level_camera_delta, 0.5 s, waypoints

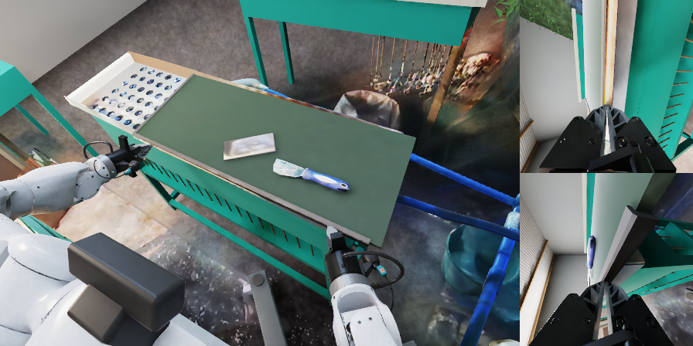R 18 687 343, -14 29 95, 5 96 -29, 0. L -521 681 704, 48 38 79, -19 93 -32, 0. Camera 744, -17 78 61, 98 21 0

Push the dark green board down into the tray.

R506501508 L504500506500500500500
